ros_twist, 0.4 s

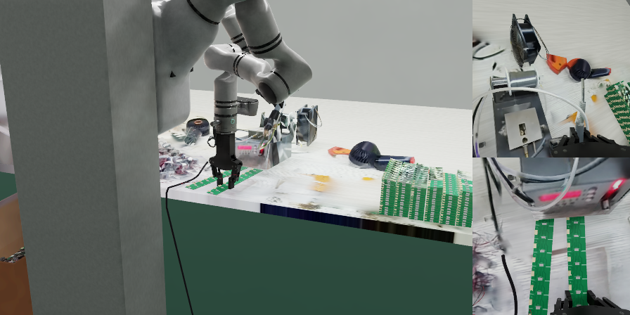R 218 -107 13, 0 1 -100, -20 -98 -1, 30. L 397 -189 190, 21 -45 -87, -35 -86 36, 13. Camera -978 -641 487, 88 37 -30, 39 -92 0

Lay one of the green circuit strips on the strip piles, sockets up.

right_twist: {linear: {x: -0.053, y: 0.008, z: 0.007}, angular: {x: 0.00, y: -0.01, z: 0.00}}
right_gripper: {position: 0.009}
left_twist: {linear: {x: 0.000, y: 0.000, z: 0.000}, angular: {x: 0.00, y: 0.00, z: 0.00}}
left_gripper: {position: 0.000}
